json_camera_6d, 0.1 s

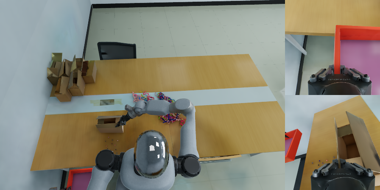R -223 261 1342, -71 57 41, -3 -61 79, 7. L -543 683 1189, -2 12 99, 99 -11 4, 15. Camera 1455, 2 -53 -85
{"right": {"position": [-0.223, 0.261, 1.342], "rotation": [-0.700, -0.548, -0.458, -0.035, -0.614, 0.788], "gripper": 0.007}, "left": {"position": [-0.543, 0.683, 1.189], "rotation": [-0.112, -0.987, 0.118, 0.993, -0.109, 0.037], "gripper": 0.015}}

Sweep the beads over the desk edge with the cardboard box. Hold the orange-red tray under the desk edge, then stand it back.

{"right": {"position": [-0.223, 0.261, 1.342], "rotation": [-0.700, -0.548, -0.457, -0.034, -0.614, 0.788], "gripper": 0.000}, "left": {"position": [-0.539, 0.685, 1.193], "rotation": [-0.113, -0.986, 0.119, 0.993, -0.109, 0.039], "gripper": 0.000}}
